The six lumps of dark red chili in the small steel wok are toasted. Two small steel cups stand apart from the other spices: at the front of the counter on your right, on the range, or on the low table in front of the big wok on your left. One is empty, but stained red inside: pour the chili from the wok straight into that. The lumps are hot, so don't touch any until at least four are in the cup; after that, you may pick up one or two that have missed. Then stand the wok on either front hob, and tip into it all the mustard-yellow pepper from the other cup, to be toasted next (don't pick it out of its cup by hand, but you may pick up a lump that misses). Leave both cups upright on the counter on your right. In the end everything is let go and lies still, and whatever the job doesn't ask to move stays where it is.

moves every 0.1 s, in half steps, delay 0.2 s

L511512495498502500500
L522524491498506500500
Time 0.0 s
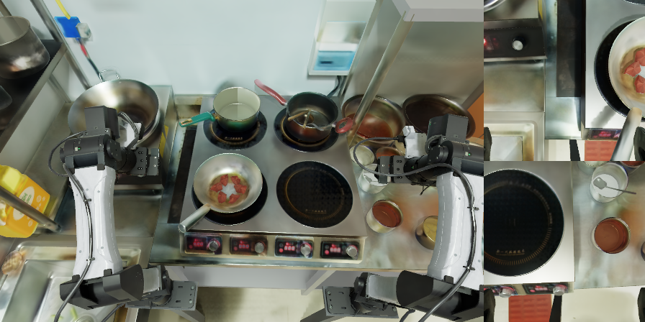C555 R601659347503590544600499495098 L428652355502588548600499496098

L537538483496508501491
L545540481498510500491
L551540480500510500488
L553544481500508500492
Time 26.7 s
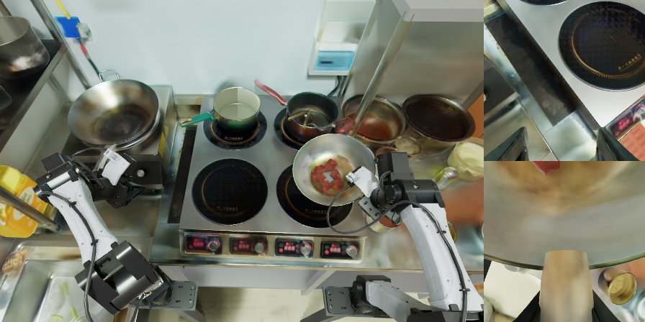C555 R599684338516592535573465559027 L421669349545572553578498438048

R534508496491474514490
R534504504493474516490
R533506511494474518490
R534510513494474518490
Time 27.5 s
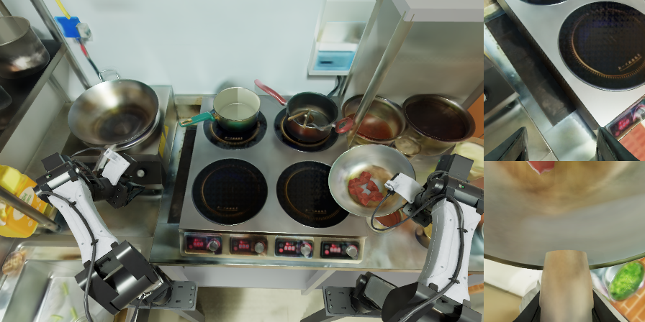C555 R625680331529592527565460565027 L421669349545572553578498438048

R544516529503480514490
R545518526503482514490
R549520526501484512490
R553522527500486508490
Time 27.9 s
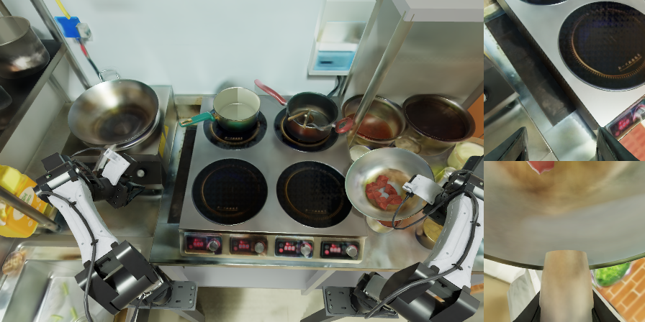C555 R639678330535590525561458567027 L421669349545572553578498438048

R557524526499488504490
R561526523499490502490
R567530521496494499490
R570532521495496495490
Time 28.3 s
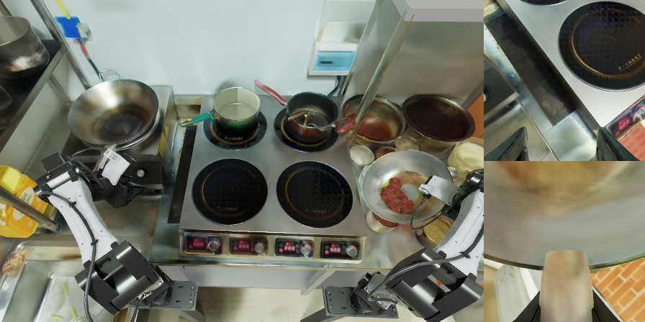C555 R652677328543588521557456569027 L421669349545572553578498438048

R573536522493500489490
R569538523495502487490
R551538525498500492490
R545546525499500496490
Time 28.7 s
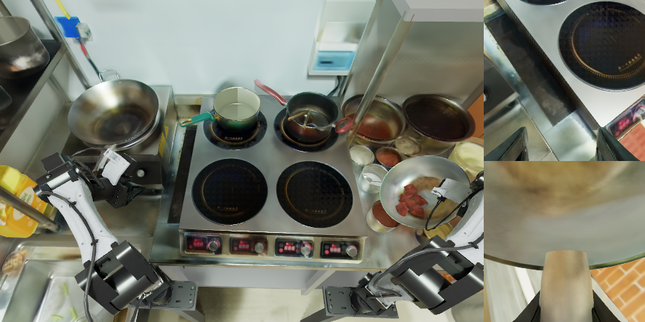C555 R664676327556582513553453571027 L421669349545572553578498438048

R536556522498498500490
R532562521497498503490
R527564520497498505490
R518558523500496508490
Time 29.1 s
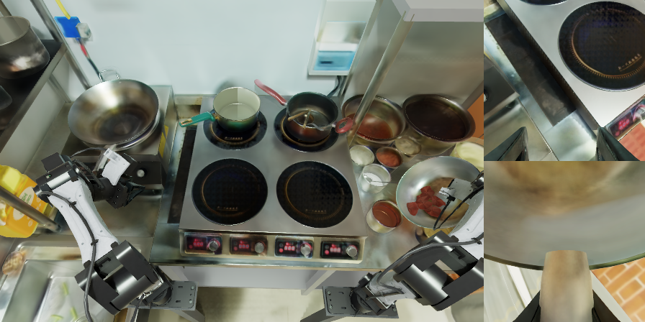C555 R672675327565575508549449571027 L421669349545572553578498438048

R514554524504496509490
R514552524504496509490
R514554524504496509490
R516556523504496509490
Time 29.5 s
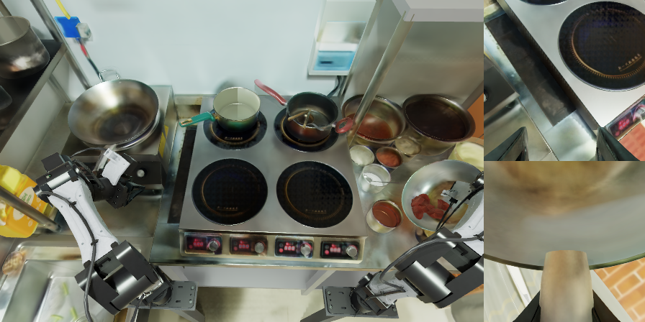C555 R675676326569572506548449572027 L421669349545572553578498438048

R518558523502496510490
R516556523502496510490
R510554524505496511490
R503554524505494513490
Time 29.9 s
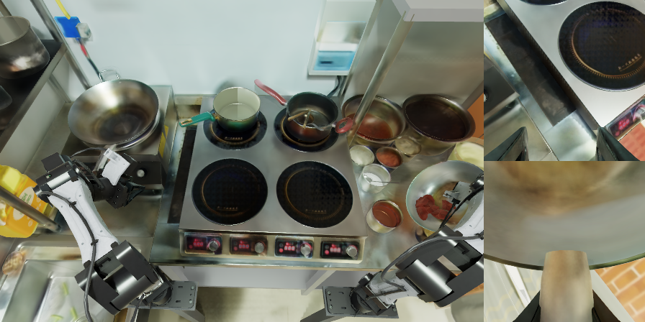C555 R678677326571570504547449572027 L421669349545572553578498438048

R500552525506494515490
R497554523506494515490
R497554523506494515490
R497550521506494515490
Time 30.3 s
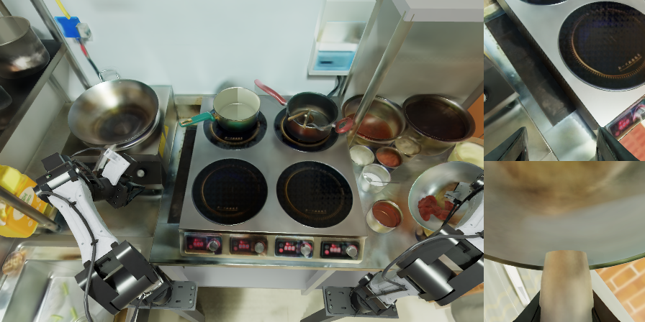C555 R679677326572570504546448572027 L421669349545572553578498438048

R494534518507496513490
R493514514508496508490
R494498510509498502490
R497496505
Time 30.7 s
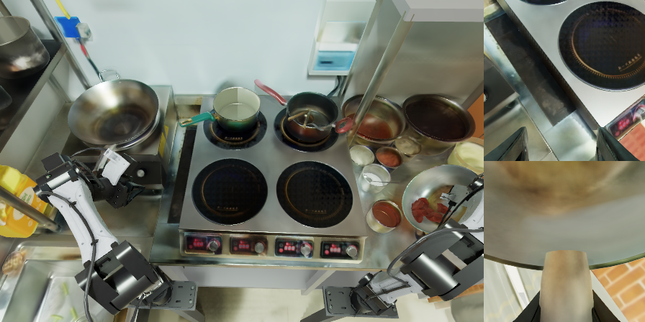C555 R678684329567574506548451573027 L421669349545572553578498438048

R498494500
R498494499
R499494496
R499494496
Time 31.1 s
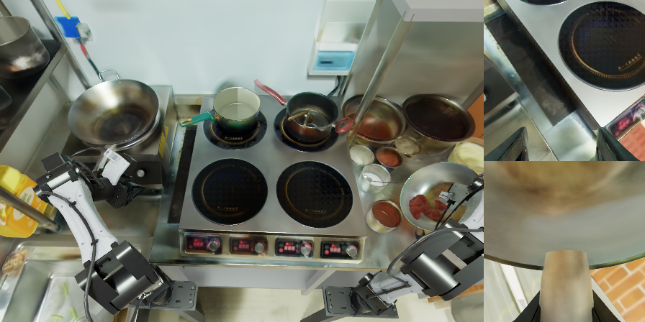C555 R678684329567574507548450572027 L421669349545572553578498438048

R487508499497500488490
R476522502495500479490
R464526502493502469490
R461518509493502463490
R468492514496502458490
